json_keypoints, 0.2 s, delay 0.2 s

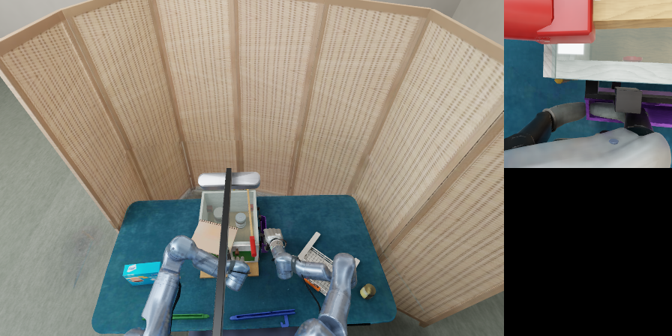R 456 -112 134, -14 24 -96, 99 8 -13, 2, tips 8 107 102, -1 112 137, -13 85 74, -31 81 76, -47 82 64. L 398 63 209, 94 34 -4, -4 -1 -100, 41, tips -13 88 120, 1 123 148, 13 71 73, 29 75 69, 47 77 66. Camera -111 -37 1283, 69 -1 -73, 0 -100 1
{"right": {"points": [473.1, -141.3, 249.4, 445.0, -113.0, 135.7, 467.1, -111.2, 132.9], "thumb": [8.2, 106.8, 102.4], "index": [-1.5, 111.9, 137.3], "middle": [-12.8, 85.2, 74.4], "ring": [-31.4, 81.3, 76.1], "little": [-47.4, 81.7, 64.2]}, "left": {"points": [285.6, 21.4, 214.0, 397.1, 62.4, 178.8, 399.3, 63.0, 239.9], "thumb": [-13.4, 87.8, 119.6], "index": [1.5, 122.8, 147.8], "middle": [13.4, 70.8, 73.5], "ring": [29.5, 75.1, 68.9], "little": [47.4, 76.6, 66.1]}}

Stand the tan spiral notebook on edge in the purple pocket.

{"right": {"points": [472.7, -141.6, 234.4, 445.2, -113.0, 120.7, 465.0, -111.4, 118.1], "index": [-1.5, 111.7, 137.2]}, "left": {"points": [287.3, 23.0, 214.5, 399.0, 65.2, 199.2, 399.9, 65.4, 219.2], "thumb": [-13.9, 94.3, 106.7], "index": [2.8, 107.4, 142.1]}}
